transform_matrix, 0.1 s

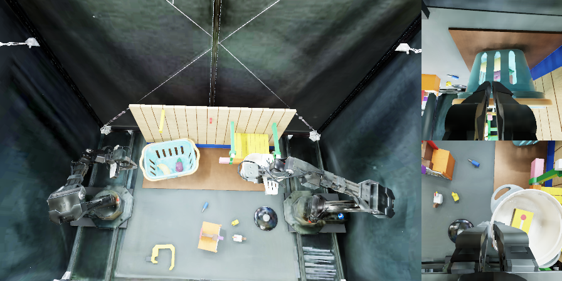R 75 -192 283, 6 34 -94, 100 4 8, 2. L 177 362 112, 4 -76 -65, 100 5 -1, 0. Camera -216 12 1228, 44 -1 -90, 2 -100 2
right matrix: -0.064 0.996 0.062 0.075 0.941 0.040 0.336 -0.192 0.332 0.080 -0.940 0.283; gripper: 0.002
left matrix: -0.039 0.999 0.037 0.177 0.652 0.053 -0.757 0.362 -0.757 -0.005 -0.653 0.112; gripper: 0.000

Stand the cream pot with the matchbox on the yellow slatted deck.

right matrix: -0.070 0.996 0.058 0.091 0.940 0.046 0.339 -0.192 0.334 0.078 -0.939 0.282; gripper: 0.000
left matrix: -0.039 0.999 0.038 0.178 0.652 0.054 -0.756 0.362 -0.757 -0.005 -0.653 0.113
